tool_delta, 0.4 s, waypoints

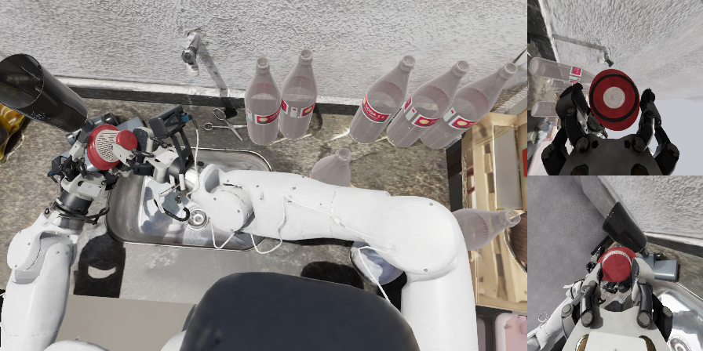R -267 645 264, -88 0 47, 37 63 69, 48. L -312 669 270, 49 -21 85, -49 -87 7, 91. Camera 904, 0 96 29, 100 0 0

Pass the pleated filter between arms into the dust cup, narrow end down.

R500500500500500499526 L501499500500500500478
